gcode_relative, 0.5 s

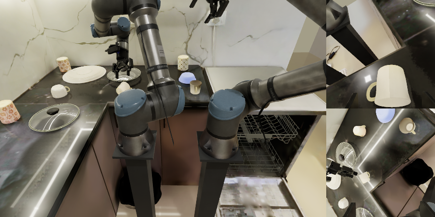R 251 -76 457, 33 42 -85, -59 -61 -53, 88. L 466 332 90, -71 -7 -70, 27 89 -36, 87. Camera -560 5 579, 82 7 -57, 7 -100 -3

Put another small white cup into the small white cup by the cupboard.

T2 G91 G1 X-5.5 Y-0.1 Z-18.0 A0.0 B0.0 C0.0 S87.6
